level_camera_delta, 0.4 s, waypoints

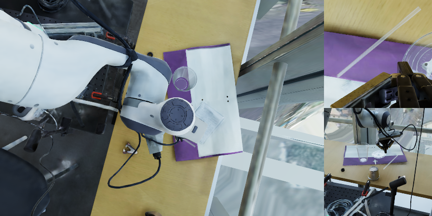R 48 765 -24, 4 100 -8, -28 9 96, 3. Camera 867, 0 100 4, 100 0 0

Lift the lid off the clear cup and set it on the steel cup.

R371474518505528506497
